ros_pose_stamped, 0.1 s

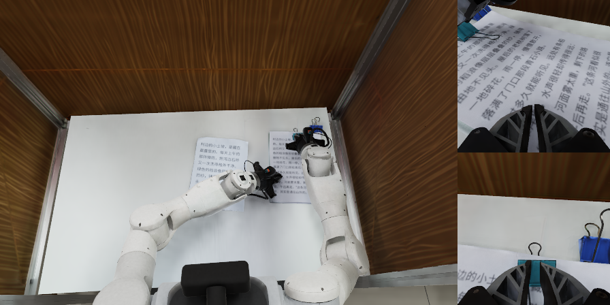R 601 -334 33, 75 4 -66, 5 -100 0, 8. L 444 -237 10, 29 -74 -61, -93 -37 0, 3. Camera 34 -26 1227, 40 -2 -92, -5 -100 -1
right_pose: {position: {x: 0.6009, y: -0.3342, z: 0.0330}, orientation: {x: -0.910, y: -0.024, z: -0.413, w: 0.012}}
right_gripper: {position: 0.0080}
left_pose: {position: {x: 0.4440, y: -0.2369, z: 0.0104}, orientation: {x: 0.742, y: -0.502, z: 0.366, w: 0.251}}
left_gripper: {position: 0.0028}

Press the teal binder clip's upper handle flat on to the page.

right_pose: {position: {x: 0.5693, y: -0.3361, z: 0.0367}, orientation: {x: -0.911, y: -0.024, z: -0.412, w: 0.010}}
right_gripper: {position: 0.0088}
left_pose: {position: {x: 0.4432, y: -0.2341, z: 0.0065}, orientation: {x: 0.745, y: -0.504, z: 0.361, w: 0.249}}
left_gripper: {position: 0.0022}
